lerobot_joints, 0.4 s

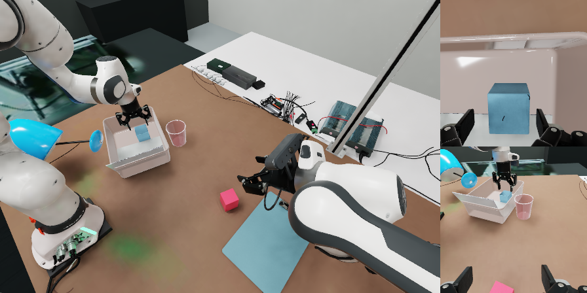R joints 7 50 55 -95 14 166 -67, 459 170 253, -3 82 -57, 100 3 -1, 88. L joints 21 9 9 -146 -7 154 -31, 391 758 72, -1 -1 -100, 93 -38 0, 79. Camera 155 -2 772, 46 43 -77, 69 -72 0
{"right_j1.pos": 7.0, "right_j2.pos": 49.6, "right_j3.pos": 55.5, "right_j4.pos": -95.2, "right_j5.pos": 14.1, "right_j6.pos": 165.5, "right_j7.pos": -67.1, "right_grip.pos": 100, "left_j1.pos": 20.9, "left_j2.pos": 9.0, "left_j3.pos": 9.0, "left_j4.pos": -146.2, "left_j5.pos": -7.0, "left_j6.pos": 154.1, "left_j7.pos": -31.2, "left_grip.pos": 89}

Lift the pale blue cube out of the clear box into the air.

{"right_j1.pos": 7.0, "right_j2.pos": 49.6, "right_j3.pos": 55.4, "right_j4.pos": -95.2, "right_j5.pos": 14.1, "right_j6.pos": 165.5, "right_j7.pos": -67.1, "right_grip.pos": 100, "left_j1.pos": 21.4, "left_j2.pos": 14.5, "left_j3.pos": 7.9, "left_j4.pos": -145.3, "left_j5.pos": -9.1, "left_j6.pos": 159.2, "left_j7.pos": -29.6, "left_grip.pos": 89}
